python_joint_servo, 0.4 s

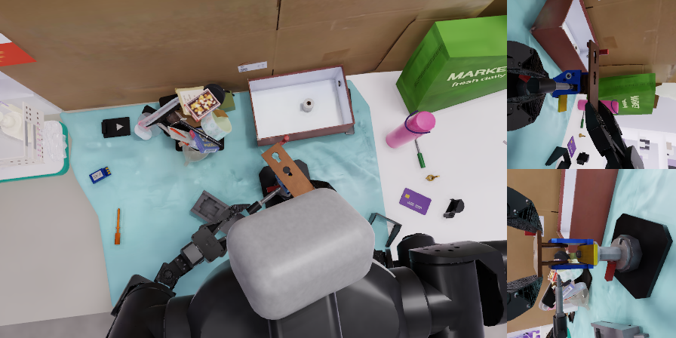R joints -11 -79 88 -155 146 -3 56, 218 -88 194, 75 43 -50, -50 87 0, 56. L joints 58 35 -6 -130 4 -14 -26, 182 48 160, 51 -83 -24, -85 -52 0, 22. Camera 139 44 1116, 16 -2 -99, -12 -99 0
right.servo_j([-0.199, -1.377, 1.534, -2.710, 2.545, -0.059, 0.978])
right.gripper.move(0.056)
left.servo_j([1.016, 0.612, -0.108, -2.276, 0.066, -0.243, -0.457])
left.gripper.move(0.022)

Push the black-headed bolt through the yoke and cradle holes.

right.servo_j([-0.195, -1.363, 1.536, -2.687, 2.554, -0.048, 0.975])
right.gripper.move(0.015)
left.gripper.move(0.000)
